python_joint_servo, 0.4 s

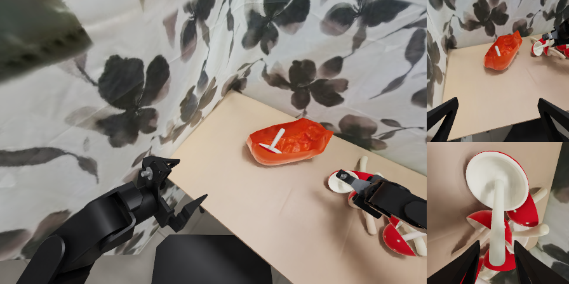R joints 7 59 34 -94 -8 3 57, 383 -467 106, 32 -42 -85, 67 -53 52, 41. L joints -22 -21 -12 128 21 -28 -38, 355 71 288, 58 -70 -42, -77 -64 0, 99. Torso joints 0. Base. Camera 219 24 688, 50 -1 -86, 1 -100 2
right.servo_j([0.125, 1.022, 0.595, -1.645, -0.147, 0.047, 0.987])
right.gripper.move(0.041)
left.servo_j([-0.384, -0.362, -0.206, 2.239, 0.360, -0.481, -0.659])
left.gripper.move(0.099)
torso.move(0.000)
base.move(0.000, 0.000, 0.000)

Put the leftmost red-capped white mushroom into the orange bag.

right.servo_j([0.111, 1.008, 0.601, -1.609, -0.140, 0.056, 0.964])
right.gripper.move(0.004)
